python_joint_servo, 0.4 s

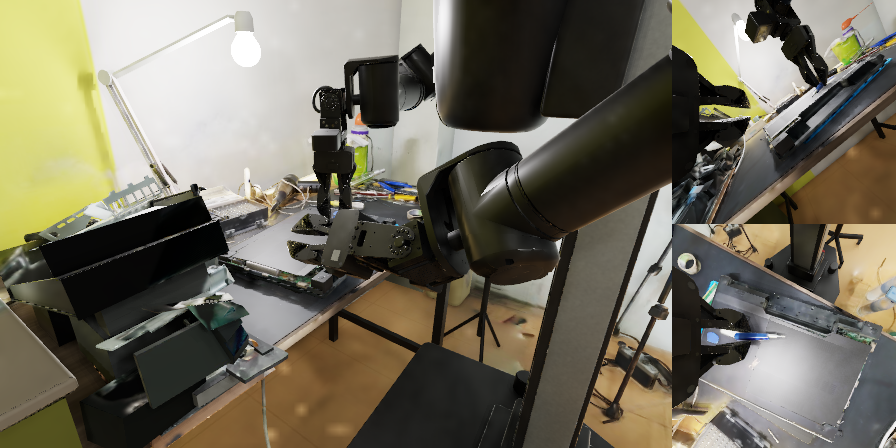R joints -53 -7 97 -104 39 72 86, 288 65 53, 0 0 -100, 89 45 0, 16. L joints 69 25 4 -118 -105 18 27, 209 289 114, 94 -23 -24, -6 61 -79, 14. Camera -164 714 361, 53 -76 -37, -82 -57 0
right.servo_j([-0.921, -0.128, 1.685, -1.810, 0.686, 1.261, 1.507])
right.gripper.move(0.016)
left.servo_j([1.204, 0.442, 0.076, -2.059, -1.834, 0.307, 0.475])
left.gripper.move(0.014)

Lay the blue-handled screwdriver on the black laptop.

right.servo_j([-0.922, -0.133, 1.678, -1.811, 0.683, 1.258, 1.509])
right.gripper.move(0.003)
